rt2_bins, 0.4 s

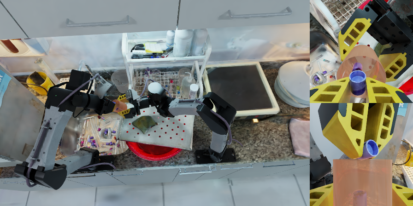R 195 145 235, -17 99 0, 98 17 9, 50. L 188 170 275, 25 -55 -80, -68 -69 26, 13. Camera -197 -5 967, 48 -1 -88, -6 -100 -2

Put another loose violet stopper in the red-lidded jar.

0 128 128 128 128 128 128 175 128 128 128 128 128 128 173
